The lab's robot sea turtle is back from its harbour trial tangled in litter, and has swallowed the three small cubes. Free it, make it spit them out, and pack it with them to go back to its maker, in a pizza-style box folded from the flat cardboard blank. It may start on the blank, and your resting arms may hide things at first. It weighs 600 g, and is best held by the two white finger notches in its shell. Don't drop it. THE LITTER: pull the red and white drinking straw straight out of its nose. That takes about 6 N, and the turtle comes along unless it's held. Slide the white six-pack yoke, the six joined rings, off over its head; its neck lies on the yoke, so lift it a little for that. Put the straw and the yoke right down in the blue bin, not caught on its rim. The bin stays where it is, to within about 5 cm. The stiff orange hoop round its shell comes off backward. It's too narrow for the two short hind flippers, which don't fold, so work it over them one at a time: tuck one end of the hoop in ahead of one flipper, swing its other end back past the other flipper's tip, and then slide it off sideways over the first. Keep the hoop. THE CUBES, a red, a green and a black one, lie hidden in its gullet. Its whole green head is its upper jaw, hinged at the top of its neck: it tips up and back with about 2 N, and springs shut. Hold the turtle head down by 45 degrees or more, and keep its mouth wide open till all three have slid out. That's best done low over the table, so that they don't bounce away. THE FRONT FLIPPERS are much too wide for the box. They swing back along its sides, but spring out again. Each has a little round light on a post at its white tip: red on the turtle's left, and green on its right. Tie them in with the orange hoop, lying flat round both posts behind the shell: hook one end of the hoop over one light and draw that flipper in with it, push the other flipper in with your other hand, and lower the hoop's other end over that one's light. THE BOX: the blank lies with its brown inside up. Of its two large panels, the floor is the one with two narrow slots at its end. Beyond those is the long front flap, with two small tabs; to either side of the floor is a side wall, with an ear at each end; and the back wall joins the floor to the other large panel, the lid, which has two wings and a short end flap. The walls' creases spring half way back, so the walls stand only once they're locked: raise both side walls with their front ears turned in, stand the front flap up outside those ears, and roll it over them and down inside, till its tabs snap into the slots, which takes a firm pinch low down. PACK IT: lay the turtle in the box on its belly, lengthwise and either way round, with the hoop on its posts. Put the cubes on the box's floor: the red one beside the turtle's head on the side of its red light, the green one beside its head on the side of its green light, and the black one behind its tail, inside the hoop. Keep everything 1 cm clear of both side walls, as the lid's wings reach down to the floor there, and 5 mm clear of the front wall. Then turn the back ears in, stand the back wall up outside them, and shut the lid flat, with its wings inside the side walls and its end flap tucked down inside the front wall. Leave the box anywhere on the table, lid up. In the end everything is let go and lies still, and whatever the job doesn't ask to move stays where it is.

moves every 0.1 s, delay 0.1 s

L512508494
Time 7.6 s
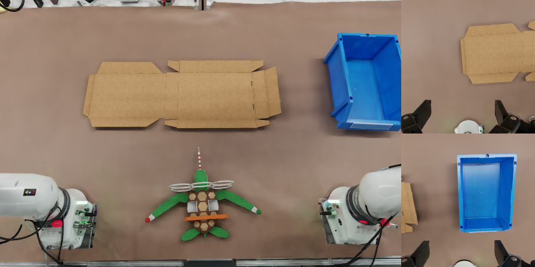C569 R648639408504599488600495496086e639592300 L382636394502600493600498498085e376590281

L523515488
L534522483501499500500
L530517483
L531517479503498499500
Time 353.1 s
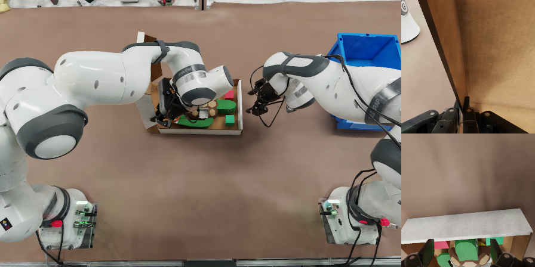C569 R548739376449585508487501401076e600600291 L456728353423564493489498599003e426618309

R497506490499497501500 L503493514506496520496
R498506490499497501500 L498491515506496516496e530534495
R498506490499498501500 L498491514507497514496e527532491
R498506490498498501500 L497489514507498514496
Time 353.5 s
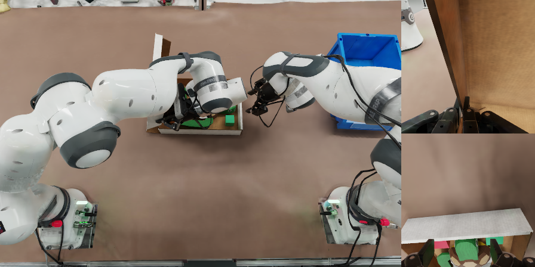C569 R548739376449585508487501401076e600600291 L459730353416554492488496599003e436628308

R498506490498498501500 L498487513506499514496
R498506490498497501500 L499488513505499514496
R498506490498497501500 L499489512504499514496e523537490
R497506489498497501500 L498489513504499513496e522537487
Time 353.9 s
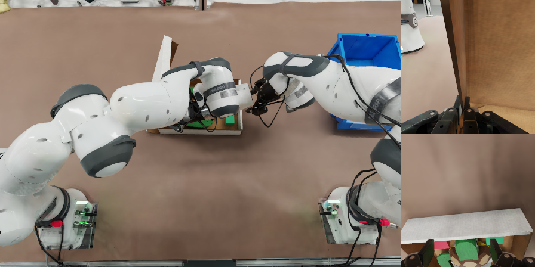C569 R548739376448585508487501401076e600600291 L462731353411545493488491599003e443638305

R498506489499497501500 L496488512504500511496
R497506489499497501500 L494487512504500509496
R498506489499497501500 L492487513504499506496
R498506489499498501500 L491487513503498504496
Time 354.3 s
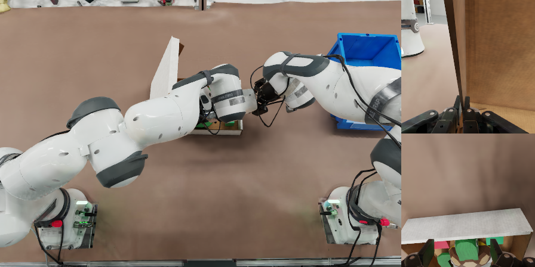C569 R548739376448585508487501401076e600600291 L463731353408539494490490599003e448645302

R498506489499498501500 L490487513503498504496
R498506489499498501500 L490487513503498504496
R498507489499497501500 L490487513503498504496
R498507489499497501500 L490487513503499503496
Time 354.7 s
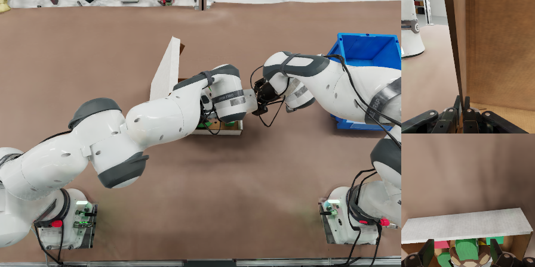C569 R547739376448585508487501401076e600600291 L464731353408539494489490599003e448646302

R499506490498498501500 L490487513503499503496
R500506491 L489487513503499503496
R500506491 L489487513503499503496
R500506491 L489487513503499503496
R500506492 L489487513503499503496
R500506492 L489487513503499503496
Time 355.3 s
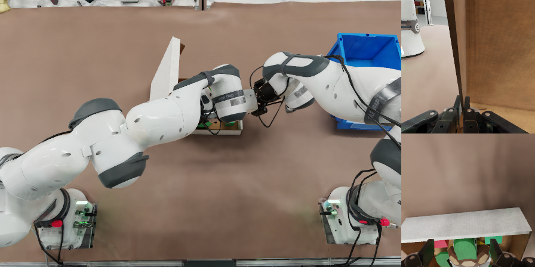C569 R547739376448585508488501401076e600600291 L464731353408539494489490599003e448646302

R500506492 L490487512503499503496
R500506492 L491488510503499503496
R500506492 L493490506502500503496
R501505493 L495491503
